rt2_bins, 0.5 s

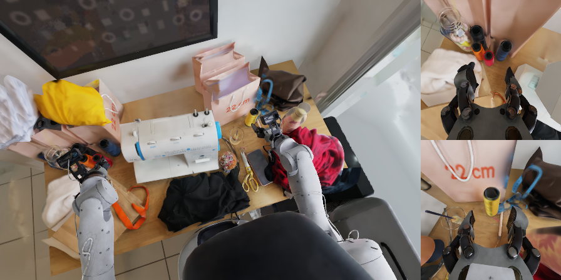R 517 -308 125, 89 15 -43, 17 -99 -1, 75. L 510 392 202, 69 27 -68, 37 -93 1, 62. Camera 213 23 1015, 30 -10 -95, -29 -96 0

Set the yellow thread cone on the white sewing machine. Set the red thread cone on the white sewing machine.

0 128 128 128 128 128 128 97 138 132 98 127 133 160 133
